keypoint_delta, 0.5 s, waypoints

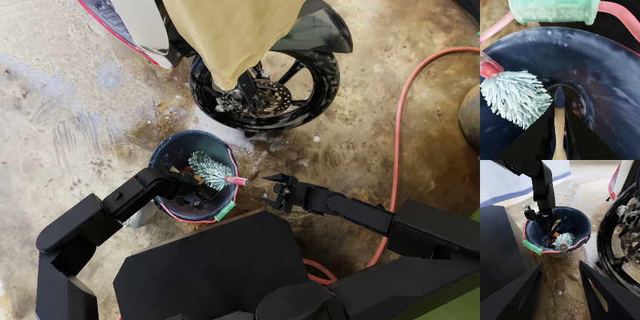R 67 828 36, -85 48 22, 26 2 97, 57. L -146 971 26, 51 85 -13, -55 20 -81, 15. Camera 1155, -1 99 15, 100 1 0

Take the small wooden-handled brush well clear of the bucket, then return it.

R501499501498500495500500504 L506590498508496507492503484
